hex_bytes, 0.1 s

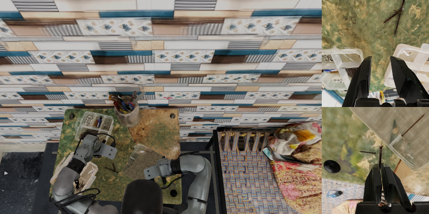R 6 1106 183, 0 100 -1, -24 1 97, 2. L -287 1029 261, 0 100 -1, -31 -1 -95, 29. Camera 1142, -1 90 44, 100 1 0

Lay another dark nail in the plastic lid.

7FA8027FE800800800FFF800800800800800800A9B
